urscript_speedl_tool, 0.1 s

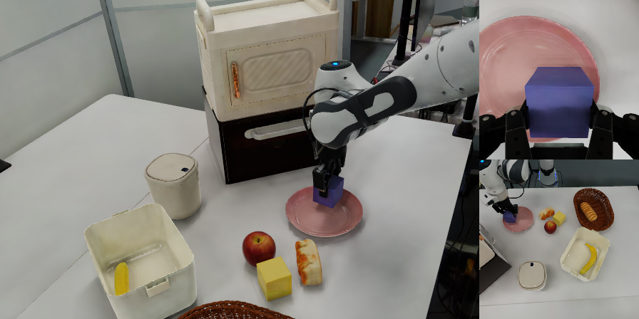R 172 764 960, -1 100 1, 59 0 81, 60. Camera 832, -5 56 83, 100 8 0

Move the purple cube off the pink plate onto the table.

speedl(in_tool([0.000, -0.002, -0.016, 0.00, 0.00, 0.00]), a=5)
rq_move(199)
